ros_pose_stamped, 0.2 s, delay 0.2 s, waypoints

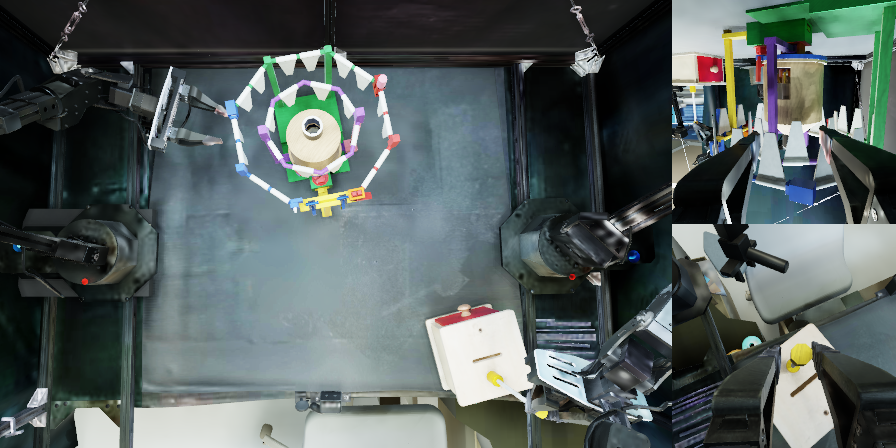R -247 -304 274, -65 27 -71, 39 92 0, 23. L 232 206 141, -21 -91 -35, 98 -21 -4, 46. Camera -20 6 857, 9 -2 -100, -1 -100 2
right_pose: {position: {x: -0.2469, y: -0.3043, z: 0.2736}, orientation: {x: -0.183, y: -0.907, z: -0.073, w: 0.372}}
right_gripper: {position: 0.0228}
left_pose: {position: {x: 0.2318, y: 0.2057, z: 0.1411}, orientation: {x: 0.633, y: 0.525, z: -0.453, w: 0.344}}
left_gripper: {position: 0.0464}

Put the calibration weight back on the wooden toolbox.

right_pose: {position: {x: -0.2467, y: -0.3021, z: 0.2758}, orientation: {x: -0.188, y: -0.904, z: -0.077, w: 0.375}}
right_gripper: {position: 0.0238}
left_pose: {position: {x: 0.2320, y: 0.2055, z: 0.1411}, orientation: {x: 0.631, y: 0.528, z: -0.454, w: 0.343}}
left_gripper: {position: 0.0472}
